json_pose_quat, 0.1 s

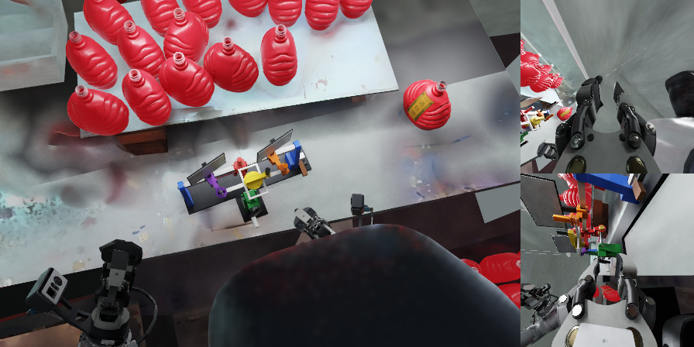R 356 -113 76, 85 50 -16, -3 -26 -97, 28. L 298 210 424, 69 -43 58, -63 4 78, 18. Camera 163 35 1042, 31 -8 -95, -26 -97 0
{"right": {"position": [0.356, -0.113, 0.076], "rotation": [0.527, -0.697, 0.307, -0.377], "gripper": 0.028}, "left": {"position": [0.298, 0.210, 0.424], "rotation": [0.703, 0.431, 0.160, 0.543], "gripper": 0.018}}

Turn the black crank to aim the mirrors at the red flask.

{"right": {"position": [0.345, -0.080, 0.068], "rotation": [0.534, -0.701, 0.292, -0.371], "gripper": 0.029}, "left": {"gripper": 0.019}}
